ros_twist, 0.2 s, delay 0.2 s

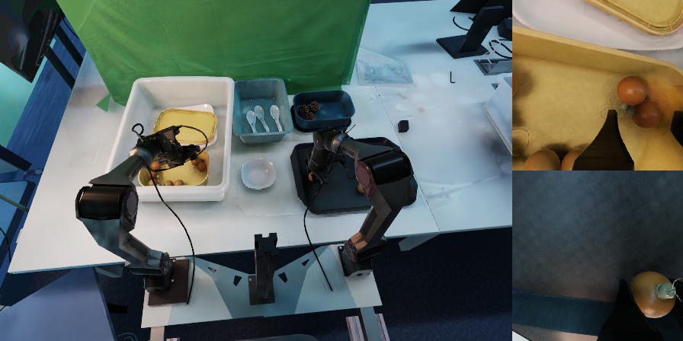R 289 -225 30, -2 0 -100, -98 -20 2, 36. L 361 220 88, 36 -22 -91, 13 -95 28, 51. Camera -179 15 893, 51 -3 -86, -7 -100 -1

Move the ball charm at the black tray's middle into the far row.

right_twist: {linear: {x: 0.106, y: -0.243, z: 0.020}, angular: {x: 0.00, y: 0.00, z: 0.00}}
right_gripper: {position: 0.027}
left_twist: {linear: {x: -0.001, y: 0.003, z: -0.003}, angular: {x: 0.00, y: 0.00, z: 0.00}}
left_gripper: {position: 0.052}
